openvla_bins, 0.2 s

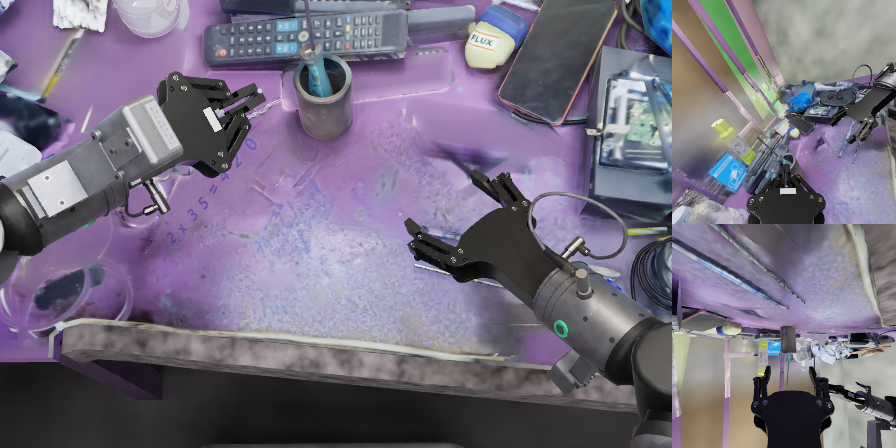R 103 -15 758, -53 -51 68, -80 57 -19, 69. L -74 -108 716, 73 -47 50, 48 87 12, 3. Camera 851, 1 -30 -95

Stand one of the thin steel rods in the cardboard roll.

128 128 128 128 128 128 255 131 126 127 116 149 112 0
